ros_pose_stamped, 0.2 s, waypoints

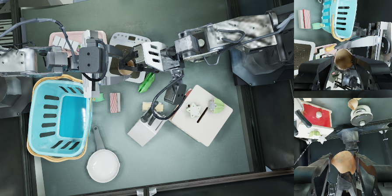R 25 -1 257, 4 85 -53, -99 12 12, 37. L 25 1 268, 5 -83 -55, 4 -55 83, 35. Camera 143 36 774, -6 1 -100, 13 99 0
right_pose: {position: {x: 0.0248, y: -0.0012, z: 0.2567}, orientation: {x: -0.559, y: 0.672, z: 0.358, w: 0.327}}
right_gripper: {position: 0.0371}
left_pose: {position: {x: 0.0249, y: 0.0013, z: 0.2677}, orientation: {x: 0.880, y: 0.029, z: 0.012, w: 0.474}}
left_gripper: {position: 0.0349}

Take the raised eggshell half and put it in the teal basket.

right_pose: {position: {x: 0.0239, y: -0.0016, z: 0.2577}, orientation: {x: -0.559, y: 0.670, z: 0.361, w: 0.329}}
right_gripper: {position: 0.0000}
left_pose: {position: {x: 0.0225, y: -0.0011, z: 0.2716}, orientation: {x: 0.876, y: 0.024, z: 0.009, w: 0.482}}
left_gripper: {position: 0.0630}
